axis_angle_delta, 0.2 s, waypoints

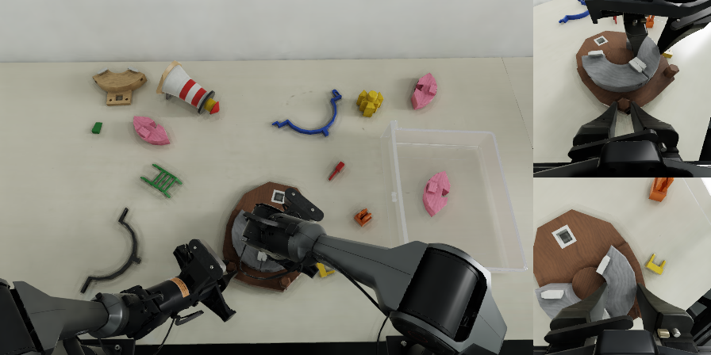R 210 -53 53, 10 -19 -98, -69 -72 7, 45. L 174 67 36, 43 -55 -72, -78 -63 1, 21. Camera 9 -10 834, 42 -1 -91, -1 -100 0

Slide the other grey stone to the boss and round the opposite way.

right position: 0.8 0.8 -0.2; rotation: 0.68 -0.30 -0.67 4.5; gripper: 3.4
left position: -0.5 -0.6 0.1; rotation: 0.20 -0.25 -0.95 1.6; gripper: 1.0
